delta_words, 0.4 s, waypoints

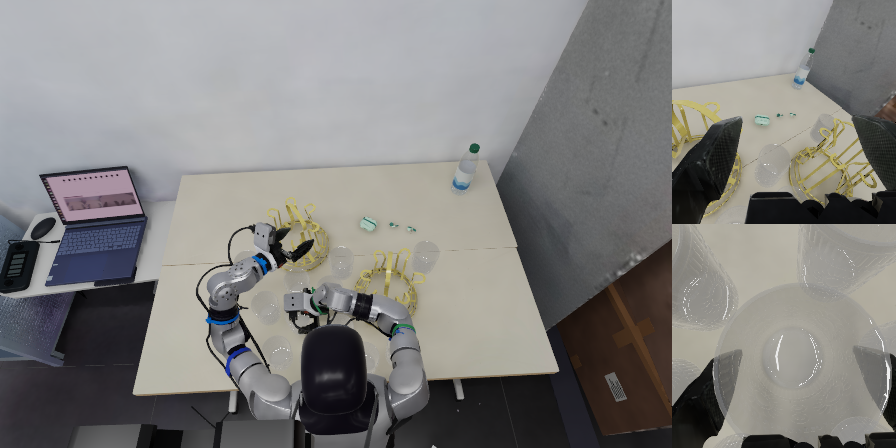R -137 1070 382, -55 83 -8, -13 1 99, 82. L -116 806 497, 67 18 72, 74 -30 -61, 81. Camera 1128, -2 83 55, 100 3 0

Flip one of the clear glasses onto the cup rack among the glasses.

R down 3 near 2 tipaway 0 close 24 L right 17 down 13 tipnear 6 cw 9 tipright 9 open 1
